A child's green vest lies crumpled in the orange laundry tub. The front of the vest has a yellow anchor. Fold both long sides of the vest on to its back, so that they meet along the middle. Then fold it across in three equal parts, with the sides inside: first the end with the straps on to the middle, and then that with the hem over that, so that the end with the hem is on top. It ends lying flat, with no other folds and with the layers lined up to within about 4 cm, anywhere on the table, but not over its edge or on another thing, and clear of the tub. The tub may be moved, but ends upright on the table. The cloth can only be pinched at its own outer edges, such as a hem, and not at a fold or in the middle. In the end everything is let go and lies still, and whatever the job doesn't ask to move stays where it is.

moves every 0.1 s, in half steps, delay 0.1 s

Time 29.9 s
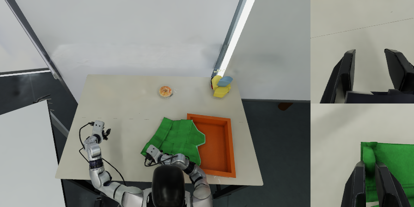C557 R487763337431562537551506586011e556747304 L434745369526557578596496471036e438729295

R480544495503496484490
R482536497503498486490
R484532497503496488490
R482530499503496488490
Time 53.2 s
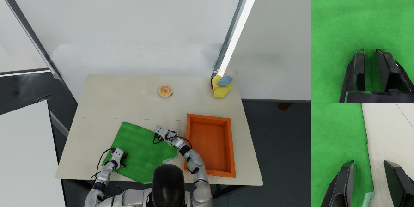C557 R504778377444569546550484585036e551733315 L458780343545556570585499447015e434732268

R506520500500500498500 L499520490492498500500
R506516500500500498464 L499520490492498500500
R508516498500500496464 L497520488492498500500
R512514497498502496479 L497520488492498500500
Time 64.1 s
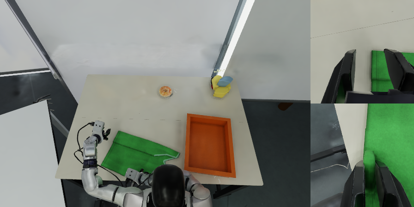C557 R462779311431569524532500595012e539747302 L434745369525557578596497471035e433717289

R506512500
R508512500
R506510500
R506508500
R506508500
R506508500
R506508500
R506508500
R506508500
R506508500
R506508500
R506508500
R506508500
R508480506
R511450513498502500490
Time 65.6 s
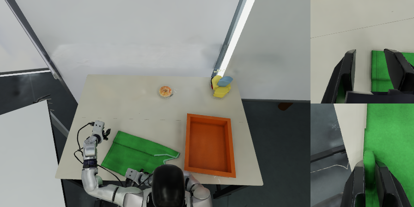C557 R463779311432569524533499595012e539747302 L434745369525557578596497471035e433717289

R509440514
R499422520495504510490
R499414524495502512490
R502404526495502512490
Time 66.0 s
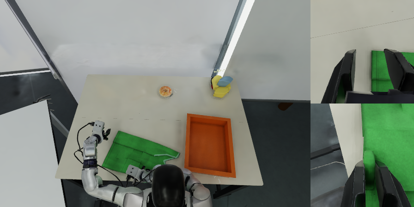C557 R465772314434571524533500594012e539745304 L434745369525557578596497471035e433717289

R499430516497502512490
R503436524495504512490
R506430534493504514490
R511418547493506514490
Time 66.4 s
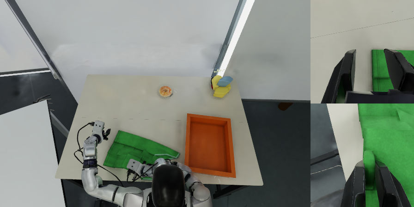C557 R467761318431569523534504594012e539742307 L434745369525557578596497471035e433717289

R506440532493504512490
R510460541489506513490
R518470559485508517490
R521468577485510519490
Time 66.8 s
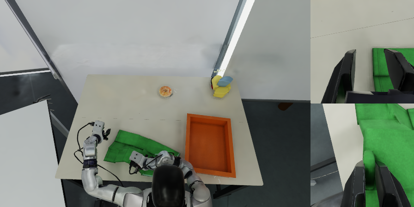C557 R469754324428566520536511593012e541738311 L434745369525557578596497471035e433717289

R519488581485510521490
R514506573485508521490
R514518573487510521490
R514534567491508517490
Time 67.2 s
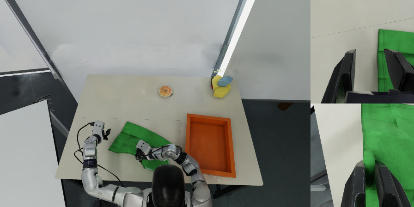C557 R474756337423562516539525589012e548736313 L434745369525557578596497471035e433717289

R512542561493508516490
R511548557497508514490
R506528542501506510490
R509532544504504506490
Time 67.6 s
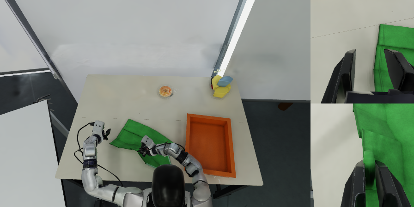C557 R477766345420558515541535585012e551738312 L434745369525557578596497471035e433717289

R507538548506502506490
R509552558506504506490
R509530544508504504490
R505508558508502504490
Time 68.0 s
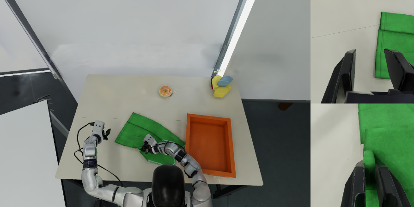C557 R479776351420558516542536583012e548738312 L434745369525557578596497471035e433717289

R498494572508500504490
R507496578508506502490
R513498549508506502490
R518496529506506500490e466478500
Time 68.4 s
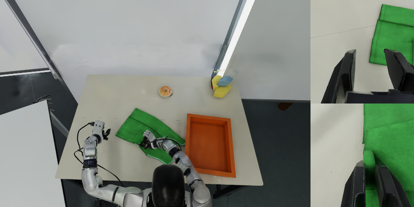C557 R478777359418556516541536584012e537732313 L434745369525557578596497471035e433717289

R511494517506502500490e484486501
R503492512e486488499
R503492512e488490499
R503492512
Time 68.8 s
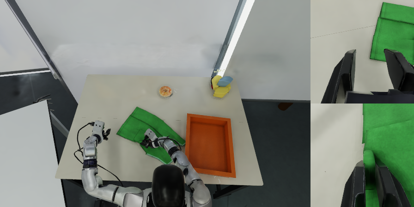C557 R479777361418555517542535584012e534731313 L434745369525557578596497471035e433717289

R503492510
R500492508
R498494506
R498494504
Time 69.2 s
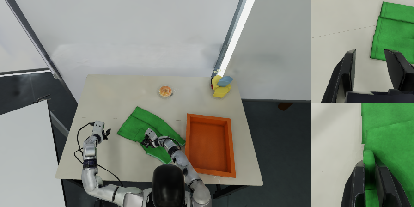C557 R480777362419556518543534584012e534730313 L434745369525557578596497471035e433717289

R496494502
R498496500
hold
hold
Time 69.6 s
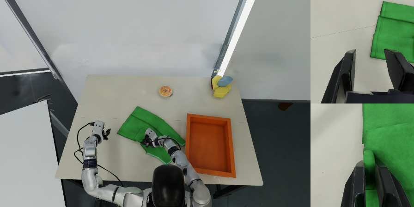C557 R479777362419555519542534584012e533730313 L434745369525557578596497471035e433717289

R498502502
R500500500
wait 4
R498500502500500498526 L498500500
R500500500500500500526
R500500500500500500519
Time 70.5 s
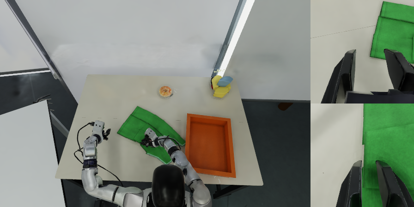C557 R479776362419555519542534584025e533730313 L434745369525557578596497471035e433717289

hold
hold
hold
hold
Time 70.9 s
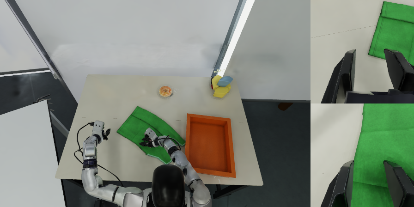C557 R479776362419555519542533584036e533730313 L434745369525557578596497471035e433717290

R500500500 L500498500500502500500
R500498500498498500500 L502498500
R518474497
R534450492
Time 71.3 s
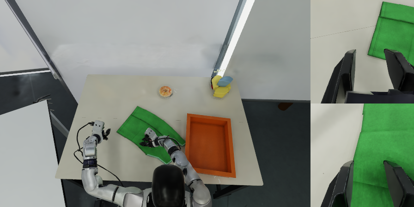C557 R480776363419555518542534584036e535730313 L434745369526557578596497471035e433717290

R525446482e611496519
R507444455498492504500 L520504495500502500500
R524440471500498502500 L537510490500504500500
R547436481 L553508489502506496500
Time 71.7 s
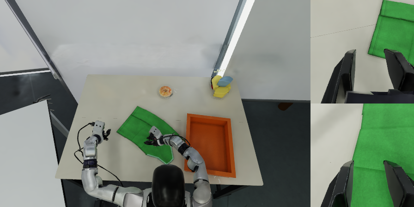C557 R488768362420557519543532584036e553728316 L435746368525558577595498470035e433717289

R521452481 L540498496504504496500
R527462484502502504500 L552498493504506496500
R550466491506510500500 L565506488502506498500
R565460488508510500500 L583512483502508498500
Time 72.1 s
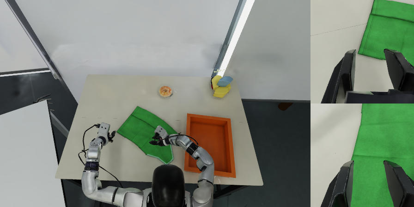C557 R497763359422559521546530584036e563726315 L442748366527558577595498468035e433718286

R533466490506504502500 L560504490504506496500
R533466490506504504500 L560506490502506496500
R552466495508508502500 L565510488502506496500
R570460492510510499500 L585516481500508496500
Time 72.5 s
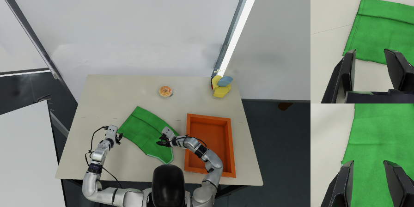C557 R507759358425560527550526582036e573724311 L453750364530557577593498464035e432720285

R540466494506506502500 L557510487500506496500
R540468494506506502500 L557510487500506498500
R552468495508508500500 L565514486500506498500
R572464496510512497500 L585520481500510498500
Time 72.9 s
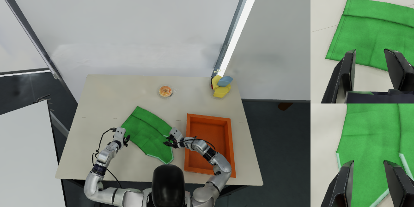C557 R518756356428562532555522581036e581721306 L464752362533556576592498461035e433724286

R542468496508506502500 L557516485500506498500
R542468496508506502500 L557516483498506498500
R554466497510508501500 L567516482498506498500
R572462498512512499500 L585522477498510496500
